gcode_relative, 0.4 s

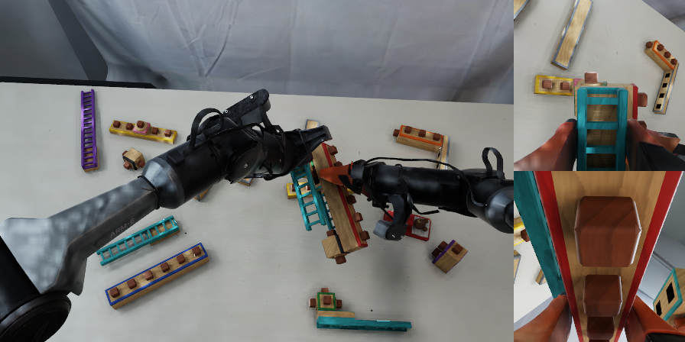R 378 -131 165, 36 81 -46, -30 57 77, 31. L 386 -55 215, 51 -42 -75, 13 -82 55, 31. Camera -7 -9 758, 55 3 -83, 5 -100 0

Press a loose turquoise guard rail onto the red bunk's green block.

T1 G91 G1 X0.3 Y-0.4 Z-0.4 A-0.1 B0.1 C-0.3 S0.0
T2 G91 G1 X0.1 Y-0.3 Z-1.0 A0.2 B0.0 C0.0 S0.0
